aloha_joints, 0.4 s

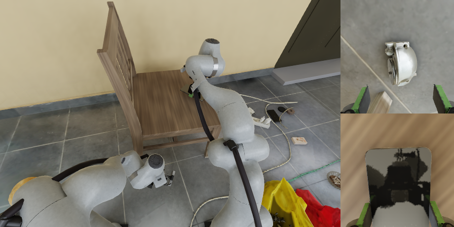R joints 15 25 -10 -59 10 88 -43, 680 -178 460, 9 12 -99, 78 -63 -1, 78. L joints -29 -15 -13 -164 16 153 53, 292 77 110, 17 8 -98, -94 32 -14, 88. Camera -103 10 1146, 66 -4 -75, -3 -100 2
[-0.499, -0.255, -0.235, -2.868, 0.282, 2.672, 0.923, 1.00, 0.269, 0.429, -0.176, -1.023, 0.173, 1.543, -0.758, 0.89]

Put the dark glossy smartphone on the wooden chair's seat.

[-0.499, -0.255, -0.235, -2.868, 0.282, 2.672, 0.923, 1.00, 0.272, 0.430, -0.177, -1.021, 0.169, 1.537, -0.759, 0.43]
